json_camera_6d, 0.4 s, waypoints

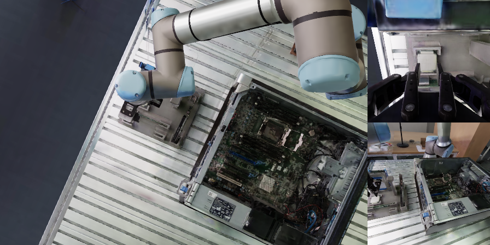R -126 -81 1426, 0 4 100, 91 42 -2, 30. Camera 1494, 0 -4 -100
{"arm": {"position": [-0.126, -0.081, 1.426], "rotation": [0.422, -0.906, 0.033, 0.906, 0.422, -0.016], "gripper": 0.030}}

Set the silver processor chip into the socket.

{"arm": {"position": [-0.126, -0.079, 1.464], "rotation": [0.422, -0.906, 0.032, 0.906, 0.422, -0.017], "gripper": 0.030}}
